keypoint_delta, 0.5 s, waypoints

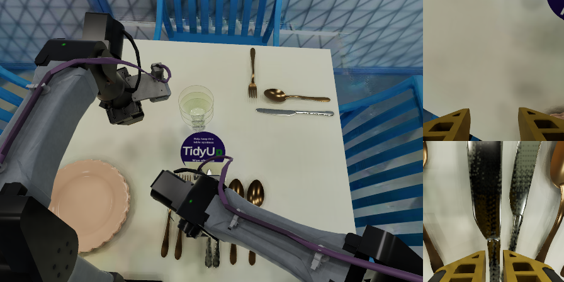R -6 648 63, 2 100 -1, 100 -2 0, 9. L -182 538 310, 2 97 26, 34 23 -91, 34. Camera 698, 0 92 38, 100 0 0

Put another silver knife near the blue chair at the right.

R624457594509500491481501517 L500500500502501496499499504
